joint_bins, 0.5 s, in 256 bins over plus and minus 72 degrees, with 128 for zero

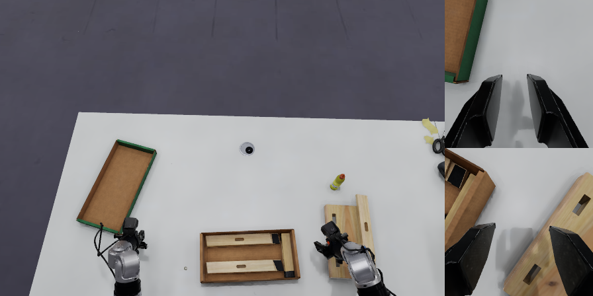R joints -2 -73 -8 -23 54 74 25, 252 -251 96, 43 23 -87, 48 -88 1, 52. L joints -9 49 18 -11 -8 84 -42, 278 324 68, 54 -3 -84, -5 -100 0, 24. Camera 42 37 1137, 45 2 -89, 1 -100 -2

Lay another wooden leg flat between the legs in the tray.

130 132 117 181 115 106 132 157 128 128 128 128 128 128 128 72
